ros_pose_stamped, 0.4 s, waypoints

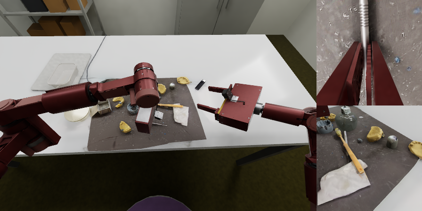R 604 -185 130, 54 76 -38, 82 -57 1, 92. L 557 39 14, 1 1 -100, -98 19 -1, 3. Base. Head 0 58. Camera 296 0 560, 54 0 -84, 0 -100 0
right_pose: {position: {x: 0.6043, y: -0.1847, z: 0.1298}, orientation: {x: -0.734, y: -0.387, z: -0.498, w: 0.253}}
right_gripper: {position: 0.0920}
left_pose: {position: {x: 0.5572, y: 0.0393, z: 0.0141}, orientation: {x: -0.636, y: 0.772, z: 0.000, w: 0.004}}
left_gripper: {position: 0.0035}
base: {forward: 0.0000, left: 0.0000, turn_left: 0.000}
head: {pan: 0.000, tilt: 1.012}

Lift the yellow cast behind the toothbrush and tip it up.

right_pose: {position: {x: 0.6043, y: -0.1846, z: 0.1298}, orientation: {x: -0.734, y: -0.387, z: -0.498, w: 0.253}}
left_pose: {position: {x: 0.5581, y: 0.0397, z: 0.0129}, orientation: {x: -0.636, y: 0.772, z: 0.000, w: 0.004}}
left_gripper: {position: 0.0181}
base: {forward: -0.0001, left: -0.0001, turn_left: 0.000}
